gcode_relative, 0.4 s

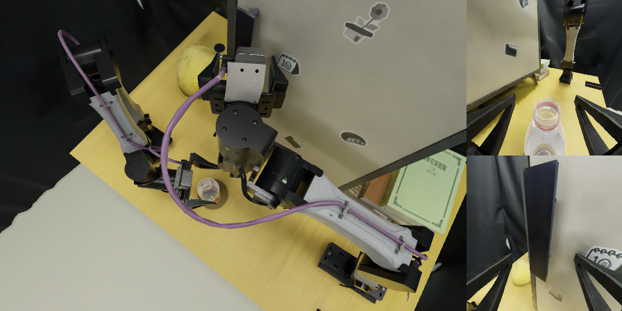R 125 107 492, 88 48 -1, 48 -88 3, 89. L -42 72 207, 46 -89 0, -89 -46 0, 89. Camera -136 -29 867, 27 15 -95, 55 -84 3

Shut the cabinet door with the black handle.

T1 G91 G1 X-33.4 Y-18.5 Z-1.4 A-0.2 B-0.1 C-0.3 S89.6
T2 G91 G1 X-0.6 Y-0.1 Z25.7 A0.0 B0.0 C0.0 S89.6
